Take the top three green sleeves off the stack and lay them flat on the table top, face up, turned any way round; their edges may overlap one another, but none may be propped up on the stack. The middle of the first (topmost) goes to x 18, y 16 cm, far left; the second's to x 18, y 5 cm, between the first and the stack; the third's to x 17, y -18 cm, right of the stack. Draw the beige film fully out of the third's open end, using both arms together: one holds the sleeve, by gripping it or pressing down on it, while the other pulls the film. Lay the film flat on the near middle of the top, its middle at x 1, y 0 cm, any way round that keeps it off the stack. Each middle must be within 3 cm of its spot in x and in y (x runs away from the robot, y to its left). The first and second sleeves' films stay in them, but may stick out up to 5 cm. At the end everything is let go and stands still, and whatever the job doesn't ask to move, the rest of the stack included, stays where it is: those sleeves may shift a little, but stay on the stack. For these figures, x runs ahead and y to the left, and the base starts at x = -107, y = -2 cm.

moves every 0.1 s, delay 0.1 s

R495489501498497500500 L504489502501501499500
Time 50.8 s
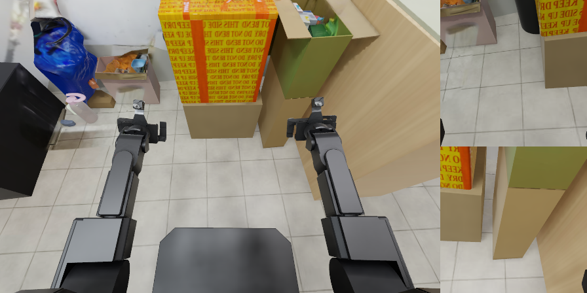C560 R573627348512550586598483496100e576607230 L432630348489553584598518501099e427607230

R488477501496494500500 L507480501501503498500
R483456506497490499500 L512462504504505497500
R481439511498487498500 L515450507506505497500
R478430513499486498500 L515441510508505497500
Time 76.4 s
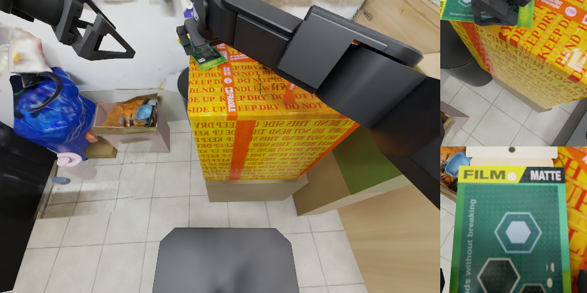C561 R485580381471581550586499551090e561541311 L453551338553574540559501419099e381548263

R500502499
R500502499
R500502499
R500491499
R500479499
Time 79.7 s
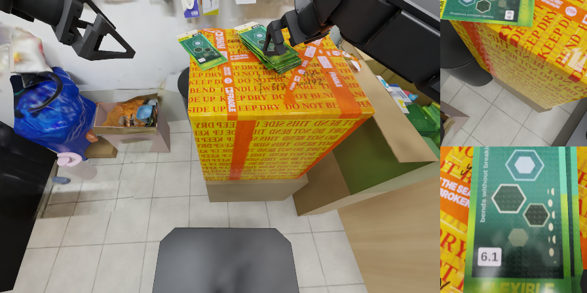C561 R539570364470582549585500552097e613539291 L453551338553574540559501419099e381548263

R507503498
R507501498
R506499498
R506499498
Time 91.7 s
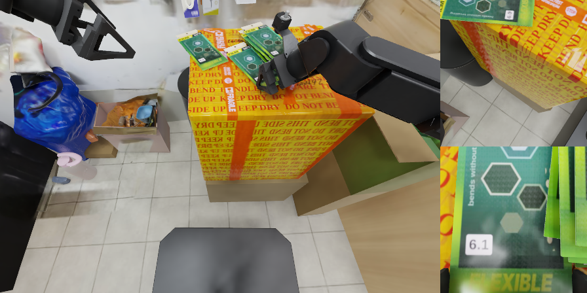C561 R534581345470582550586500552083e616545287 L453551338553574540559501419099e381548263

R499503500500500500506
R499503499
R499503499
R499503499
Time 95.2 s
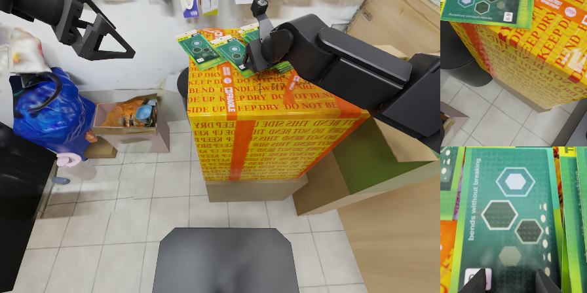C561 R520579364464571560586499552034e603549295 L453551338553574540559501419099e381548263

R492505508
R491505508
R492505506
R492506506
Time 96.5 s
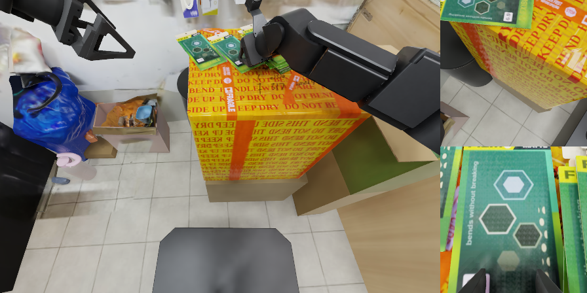C561 R518579369465571560586499551034e599548298 L453551338553574540559501419099e381548263

R495505499
R496505499
R496505499
R499505500
R501505502
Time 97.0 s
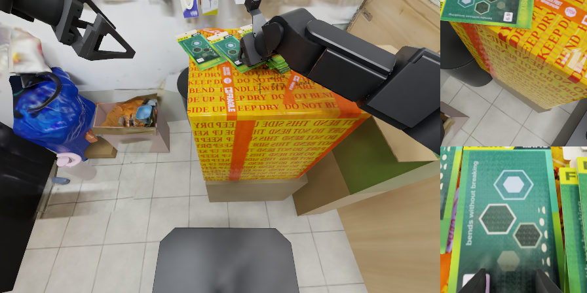C561 R518580369464571560586499551034e599548298 L453551338553574540559501419099e381548263

R502505502
R505505503
R507505505
R508505504
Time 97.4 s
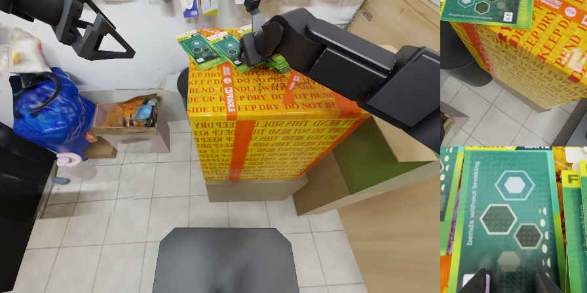C561 R517579370463571560585500553034e599548298 L453551338553574540559501419099e381548263

R508505503
R507504503
R506504503
R505504503
R506504503
R507504503
R507505503
R506504503
R509504504
R511504505
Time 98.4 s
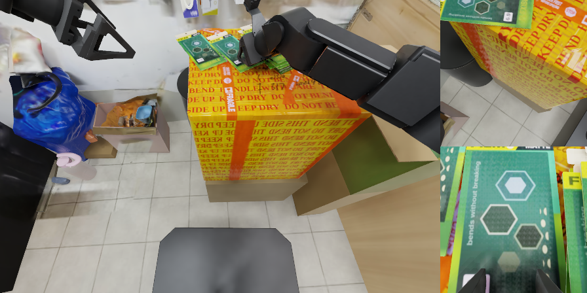C561 R517580370463571559585500553034e599548298 L453551338553574540559501419099e381548263

R513504505
R515503506
R515503505
R515503505499503499500
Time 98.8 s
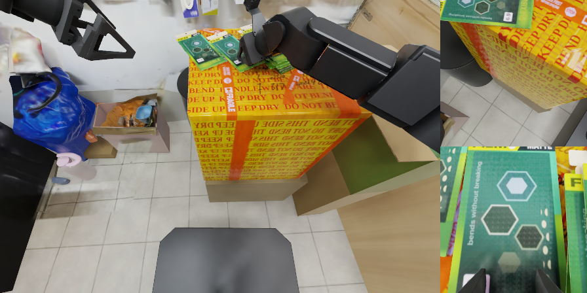C561 R517580370462571559584500555034e599548298 L453551338553574540559501419099e381548263

R515503505499503499500
R515503505499503499500
R515503505499503499500
R515503505499503499500
R515503505499503499500
R515503505499503499500
R518502506499503499500
R519502507499503499500
R518502507500504499500
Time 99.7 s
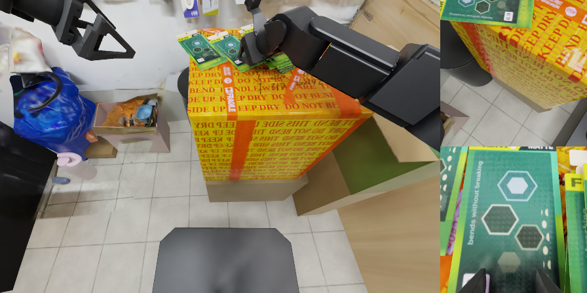C561 R518579370461572558583500555034e600547298 L452551338553574540559501419099e381548263

R515502506500504499500
R512502504
R511503504
R511502504
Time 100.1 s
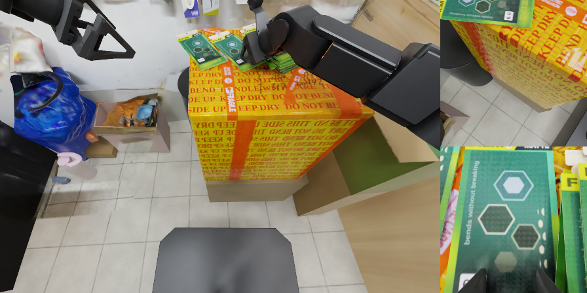C561 R520579371462572558584500554034e600547297 L453551338553574540559501419099e381548263

R511502504
R510502503
R509502503
R509502503
R509502503
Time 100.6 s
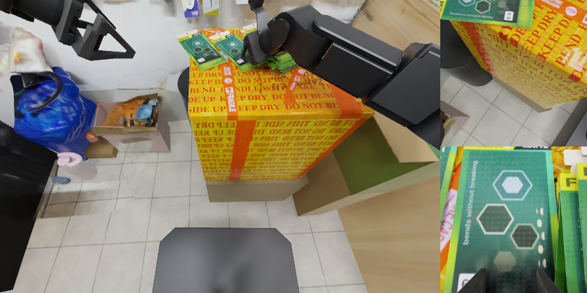C561 R520579371463572559584500554034e601547297 L453551338553574540559501419099e381548263

R507502503
R505503502
R504502501
R504503501
R498499499
R492496497
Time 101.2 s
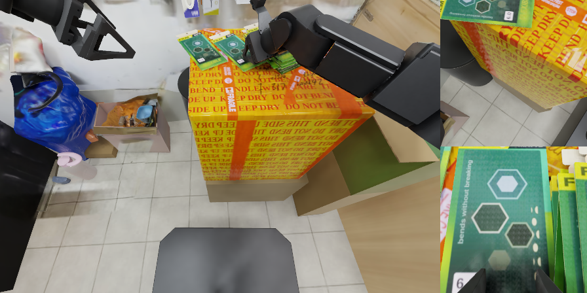C561 R522579372464572559585500552034e601547297 L453551338553574540559501419099e381548263

R490483495
R486470494501497501500
R484463495502496502524
R484460496503495502524
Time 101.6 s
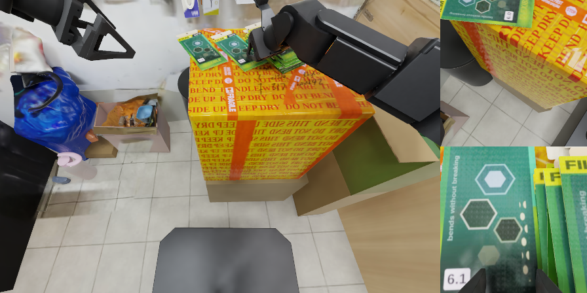C561 R524577372469576557587500548044e601544298 L453551338553574540559501419099e381548263

R490462499503495502534
R497466502501496501523
R508473506500498500522
R513476510500499500512
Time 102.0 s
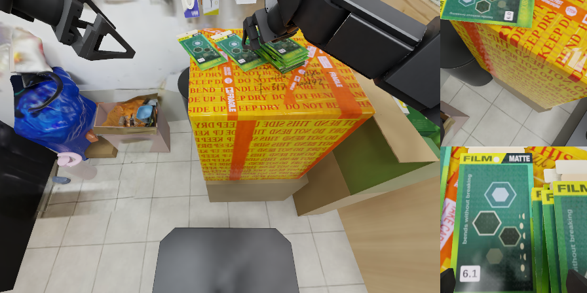C561 R525568372467577555586500552082e602540299 L453551338553574540559501419099e381548263

R515484511499500500509
R511487510500500500500e502497500
R512490510499500500508e501498500
R513492511499499500506
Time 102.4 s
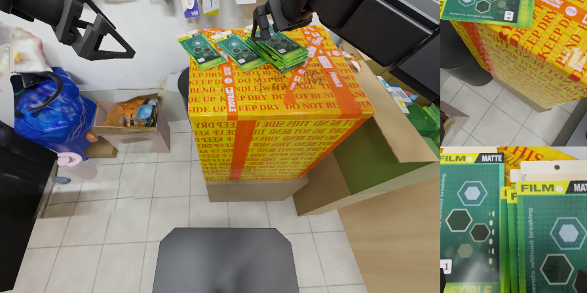C561 R533566376470580552586500550093e604537298 L453551338553574540559501419099e381548263

R510495509
R507494508501500500500
R502495506501499500500
R500498505
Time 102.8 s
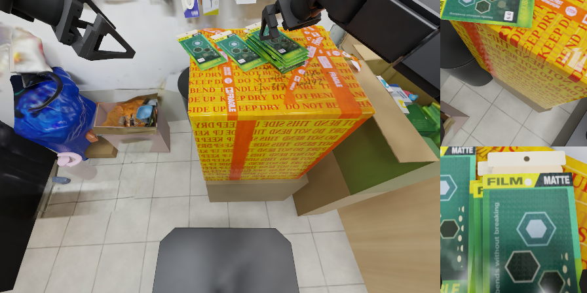C561 R539569379472582550587500549096e605536298 L453551338553574540559501419099e381548263

R497495503
R495497500501498501505
R492499499501498501505
R492501499
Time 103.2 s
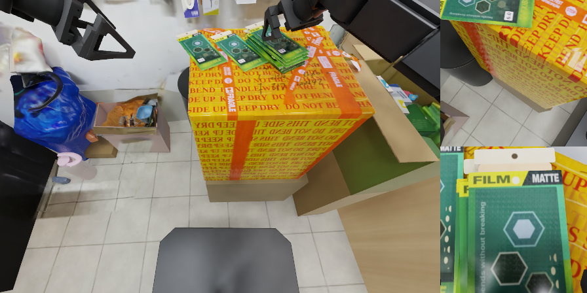C561 R541570381472582550587500548099e605536298 L453551338553574540559501419099e381548263

R492502499
R492505498
R492507497
R492505497
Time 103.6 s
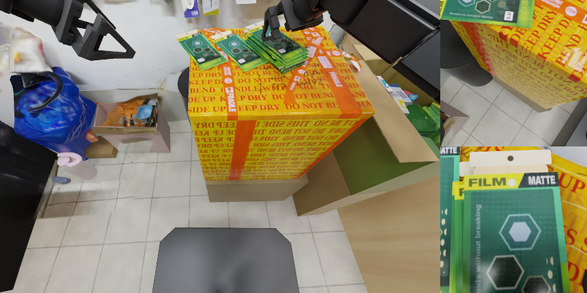C561 R541571381472581551588500548100e605537298 L453551338553574540559501419099e381548263

R491502497
R491500497
R491500497
R491500497
R491500497
R491500497
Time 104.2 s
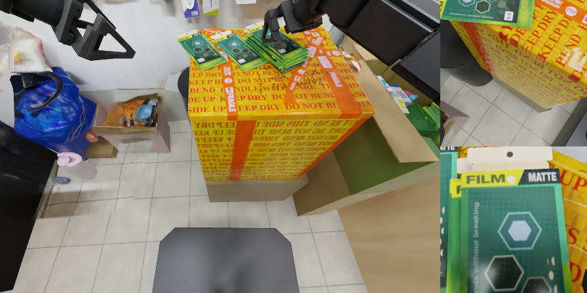C561 R541571381472581551588500548100e605537297 L453551338553574540559501419099e381548263

R491500497
R493500498
R496500499
R497500499
R498499499
R498499499
R498499499
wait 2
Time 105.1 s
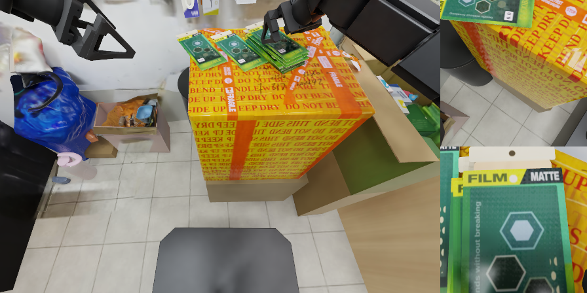C561 R541572381471581551587500549100e605537297 L453551338553574540559501419099e381548263

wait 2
R502500502500497500500
R505499503500495500500
R508499506499498500500
R508499506
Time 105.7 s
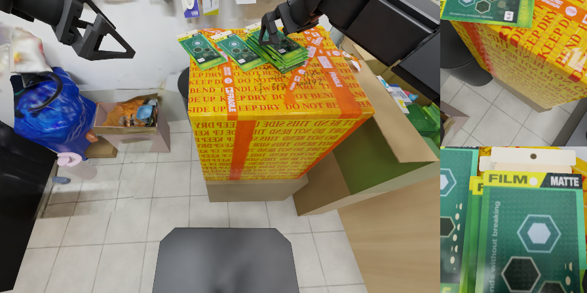C561 R538572380468581548583500556100e605537297 L453551338553574540559501419099e381548263

R508498506
R506496505
R505496505
R505496505
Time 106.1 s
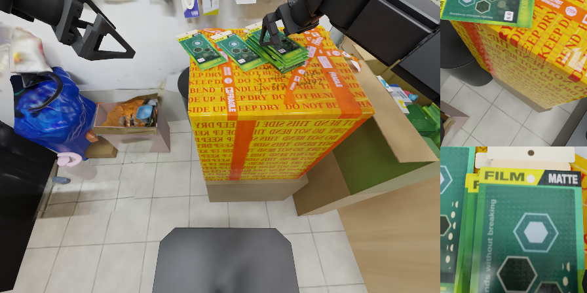C561 R539572380468582548583500555100e605537297 L453551338553574540559501419099e381548263

R504496504
R503497503
R501499501
hold
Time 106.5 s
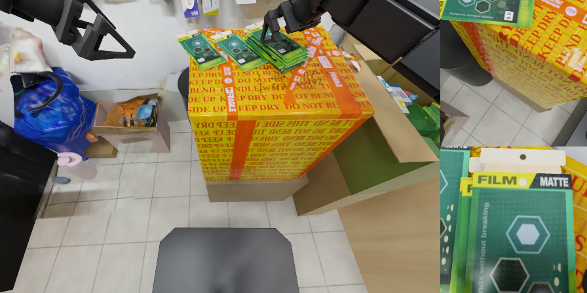C561 R540571381468581549584500554100e605537298 L453551338553574540559501419099e381548263

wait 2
R503500501
R506500502500501500500
R507500503
R506499502
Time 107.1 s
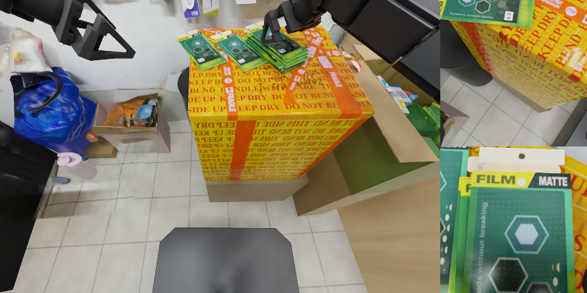C561 R540572382468582548584500554100e605537298 L453551338553574540559501419099e381548263

R505499501
R505499501
R505499501
R505499501
R504499501
R503499501
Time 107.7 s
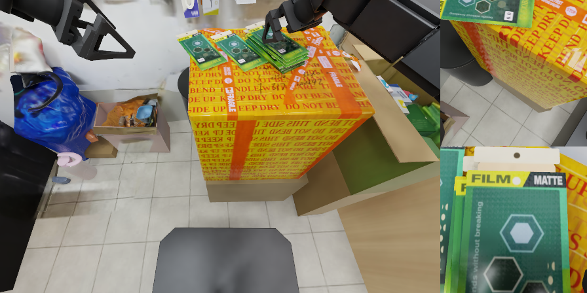C561 R542571382469582549584500554100e606536297 L453551338553574540559501419099e381548263

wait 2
R501503500
R501507500
R500510500
R500511499
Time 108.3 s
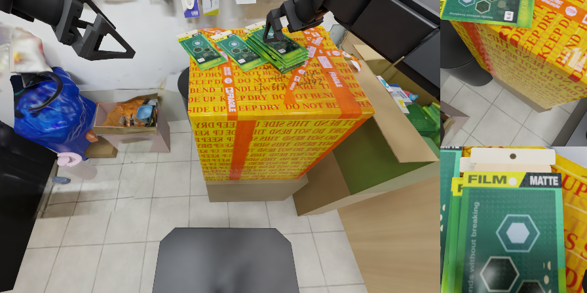C561 R542571382469581550585500553100e606536297 L453551338553574540559501419099e381548263

R500509499
R499509498
R499509498
R498509497
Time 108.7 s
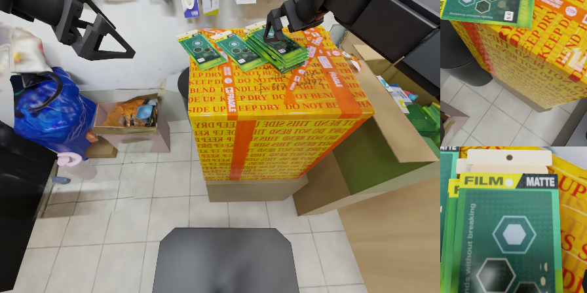C561 R542571383469581550585500553100e606537297 L453551338553574540559501419099e381548263

R498508497
R499508497
R498506498
R498503499
R498501499
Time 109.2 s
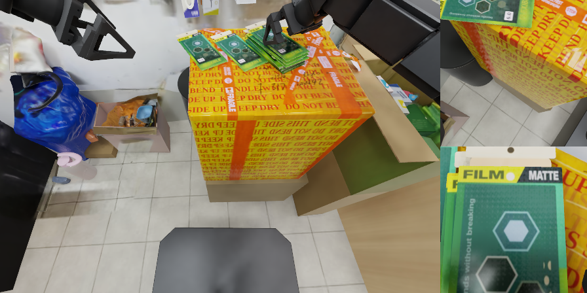C561 R542573382469581549585501553100e606537297 L453551338553574540559501419099e381548263

R498501499
R498501499
R498501500
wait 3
R500502500
R500503500
R500503500
hold
hold
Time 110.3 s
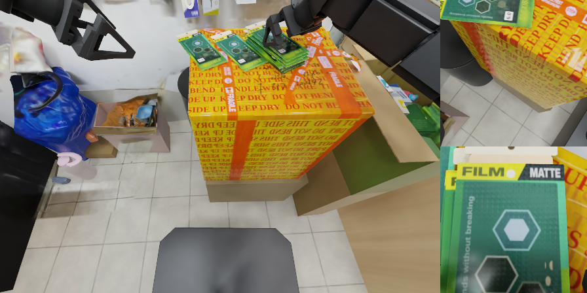C561 R542574382469582549585500553100e606538297 L453551338553574540559501419099e381548263

hold
R501500500500500500478
R501501500500501500478
R500501500500501500489
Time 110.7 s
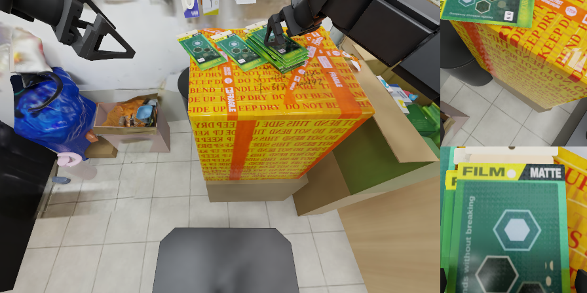C561 R542574382469582549585500553083e606538297 L453551338553574540559501419099e381548263

R500500500500500500495
R500500500500500500495
R500500500500500500495
R500495500500500500505
R500489500
R499480500
R498472500
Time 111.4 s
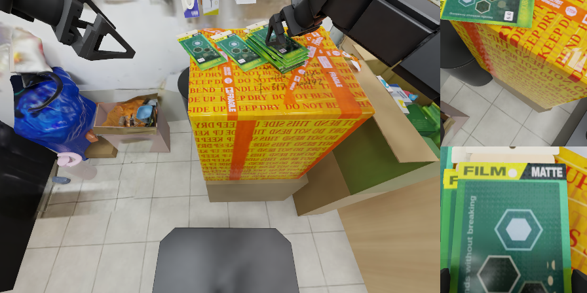C561 R543574382471583548585500553083e606537297 L453551338553574540559501419099e381548263

R497475502
R496480502503499501500
R496487501
R496488500
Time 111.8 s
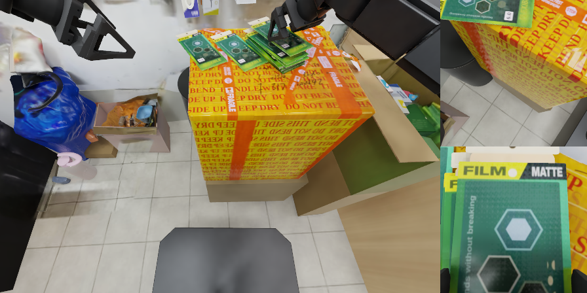C561 R543571382471583548585500552083e606535298 L453551338553574540559501419099e381548263

R496488500
R496488500
R497489501
R498492501
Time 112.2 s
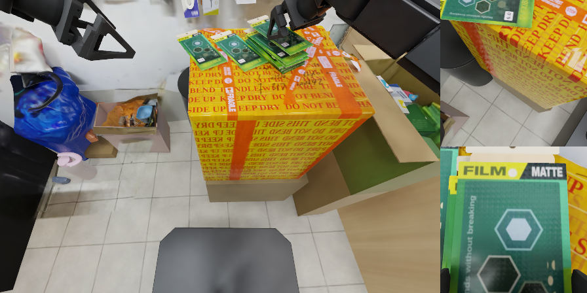C561 R542569382471582548585499553083e606535298 L453551338553574540559501419099e381548263

R499496500
hold
hold
hold
